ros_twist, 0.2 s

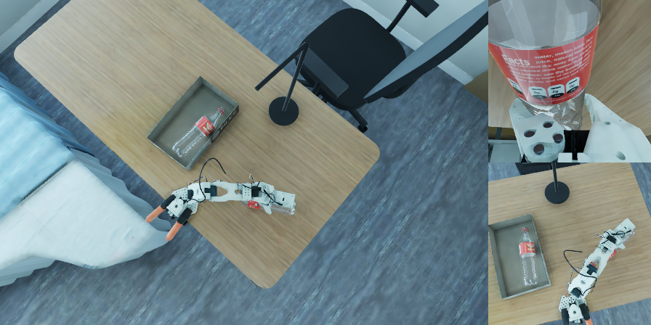R 197 -245 39, 30 -38 -87, 88 46 10, 61. Camera 40 -228 1191, 16 13 -98, 64 -77 1

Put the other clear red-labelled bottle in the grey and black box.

twist: {linear: {x: 0.003, y: 0.001, z: 0.005}, angular: {x: 0.00, y: 0.00, z: 0.00}}
gripper: {position: 0.022}
